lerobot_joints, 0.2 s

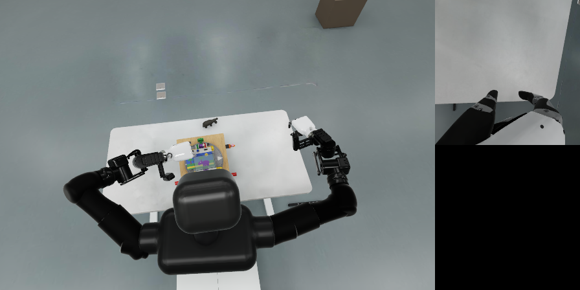R joints 49 -68 30 67 -98 5 22, 489 -446 174, 28 23 -93, 94 15 32, 30, tips -3 141 199, -3 174 212, -20 118 166, -41 123 160, -62 131 156. L joints -109 48 35 -103 110 19 -10, 388 77 165, 25 -23 -94, 13 -96 27, 23, tips 13 119 201, 14 163 215, 27 115 170, 49 119 164, 70 124 158. Camera -108 -35 1151, 49 -3 -87, -8 -100 -1
{"right_j1.pos": 49.2, "right_j2.pos": -67.9, "right_j3.pos": 30.1, "right_j4.pos": 67.1, "right_j5.pos": -98.3, "right_j6.pos": 5.0, "right_j7.pos": 22.0, "right_grip.pos": 33, "right_thumb_x.pos": -3.3, "right_thumb_y.pos": 140.9, "right_thumb_z.pos": 199.1, "right_index_x.pos": -2.5, "right_index_y.pos": 173.5, "right_index_z.pos": 211.5, "right_middle_x.pos": -19.5, "right_middle_y.pos": 118.0, "right_middle_z.pos": 166.2, "right_ring_x.pos": -41.2, "right_ring_y.pos": 123.4, "right_ring_z.pos": 160.2, "right_little_x.pos": -62.4, "right_little_y.pos": 131.0, "right_little_z.pos": 156.1, "left_j1.pos": -108.6, "left_j2.pos": 48.2, "left_j3.pos": 34.6, "left_j4.pos": -102.7, "left_j5.pos": 110.5, "left_j6.pos": 19.4, "left_j7.pos": -9.7, "left_grip.pos": 24, "left_thumb_x.pos": 13.4, "left_thumb_y.pos": 119.3, "left_thumb_z.pos": 201.2, "left_index_x.pos": 14.5, "left_index_y.pos": 163.4, "left_index_z.pos": 215.4, "left_middle_x.pos": 26.8, "left_middle_y.pos": 115.4, "left_middle_z.pos": 169.8, "left_ring_x.pos": 48.8, "left_ring_y.pos": 119.4, "left_ring_z.pos": 163.8, "left_little_x.pos": 70.2, "left_little_y.pos": 124.5, "left_little_z.pos": 157.8}

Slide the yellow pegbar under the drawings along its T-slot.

{"right_j1.pos": 49.2, "right_j2.pos": -67.9, "right_j3.pos": 30.1, "right_j4.pos": 67.1, "right_j5.pos": -98.3, "right_j6.pos": 5.0, "right_j7.pos": 22.0, "right_grip.pos": 32, "right_thumb_x.pos": -3.3, "right_thumb_y.pos": 141.5, "right_thumb_z.pos": 198.7, "right_index_x.pos": -2.4, "right_index_y.pos": 174.2, "right_index_z.pos": 211.5, "right_middle_x.pos": -19.5, "right_middle_y.pos": 118.0, "right_middle_z.pos": 166.1, "right_ring_x.pos": -41.2, "right_ring_y.pos": 123.4, "right_ring_z.pos": 160.2, "right_little_x.pos": -62.4, "right_little_y.pos": 131.0, "right_little_z.pos": 156.1, "left_j1.pos": -107.6, "left_j2.pos": 48.8, "left_j3.pos": 34.2, "left_j4.pos": -97.0, "left_j5.pos": 104.6, "left_j6.pos": 20.2, "left_j7.pos": -17.0, "left_grip.pos": 22, "left_thumb_x.pos": 13.4, "left_thumb_y.pos": 119.2, "left_thumb_z.pos": 201.2, "left_index_x.pos": 14.5, "left_index_y.pos": 163.5, "left_index_z.pos": 215.4, "left_middle_x.pos": 26.8, "left_middle_y.pos": 115.4, "left_middle_z.pos": 169.8, "left_ring_x.pos": 48.7, "left_ring_y.pos": 119.4, "left_ring_z.pos": 163.7, "left_little_x.pos": 70.2, "left_little_y.pos": 124.5, "left_little_z.pos": 157.8}
